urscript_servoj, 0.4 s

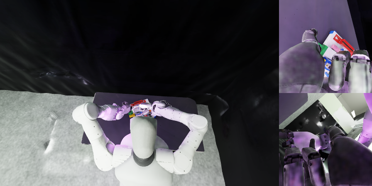R joints 99 -36 -21 96 -53 0 22, 360 81 274, -55 70 -46, -79 -61 2, 34, tips -41 -73 200, -37 -114 198, -18 -75 99, 1 -78 91, 19 -87 80. L joints 142 -29 -78 117 -135 -3 -24, 463 192 175, 66 31 -69, 42 -91 0, 81, tips -55 52 200, -56 146 200, -17 75 101, 3 76 93, 21 82 84. Camera -86 36 1324, 53 2 -85, 8 -100 2
servoj([1.7302, -0.6239, -0.3607, 1.6767, -0.9331, 0.0063, 0.3835]) # right
rq_move(162) # right
set_thumb([-0.041, -0.073, 0.200]) # right
set_index([-0.037, -0.114, 0.198]) # right
set_middle([-0.018, -0.075, 0.099]) # right
set_ring([0.001, -0.078, 0.091]) # right
set_little([0.019, -0.087, 0.080]) # right
servoj([2.4829, -0.5054, -1.3691, 2.0475, -2.3544, -0.0444, -0.4182]) # left
rq_move(39) # left
set_thumb([-0.055, 0.052, 0.200]) # left
set_index([-0.056, 0.146, 0.200]) # left
set_middle([-0.017, 0.075, 0.101]) # left
set_ring([0.003, 0.076, 0.093]) # left
set_little([0.021, 0.082, 0.084]) # left

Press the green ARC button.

servoj([1.8316, -0.6532, -0.4821, 1.6659, -1.2640, -0.0417, 0.3476]) # right
rq_move(156) # right
set_index([-0.037, -0.113, 0.198]) # right
rq_move(32) # left
set_index([-0.055, 0.145, 0.200]) # left
